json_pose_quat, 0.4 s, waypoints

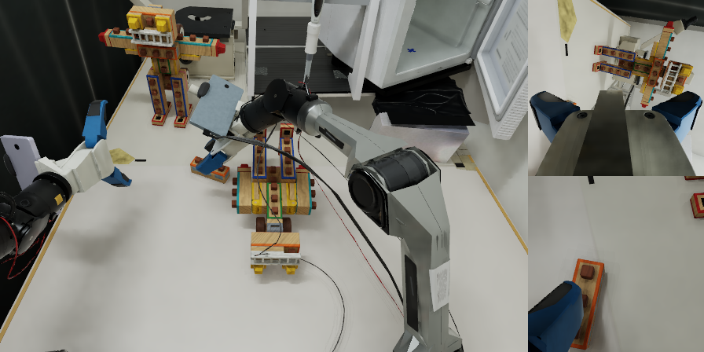R 457 75 92, 24 61 -75, 96 -27 10, 46. L 421 248 175, 94 -12 -33, 34 13 93, 47. Camera -136 -16 705, 66 -5 -75, -3 -100 5
{"right": {"position": [0.457, 0.075, 0.092], "rotation": [0.174, -0.735, -0.580, -0.304], "gripper": 0.046}, "left": {"position": [0.421, 0.248, 0.175], "rotation": [0.468, 0.564, 0.589, 0.341], "gripper": 0.047}}

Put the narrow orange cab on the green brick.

{"right": {"position": [0.492, 0.080, 0.070], "rotation": [0.211, -0.769, -0.512, -0.319], "gripper": 0.047}, "left": {"rotation": [0.467, 0.564, 0.589, 0.342], "gripper": 0.048}}
